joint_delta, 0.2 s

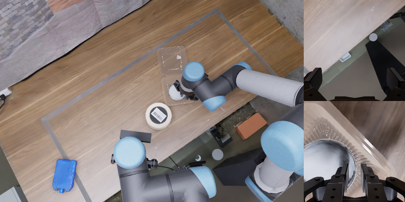R joints -179 -72 123 -140 -90 73, 476 -105 32, 0 0 -100, -95 -32 0, 17. L joints -203 -117 117 -89 -89 18, 324 257 308, -2 3 -100, -66 -75 -1, 85. Camera 238 248 1252, 24 -16 -96, -57 -82 0

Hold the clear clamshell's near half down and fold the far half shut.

R500483494521500500499
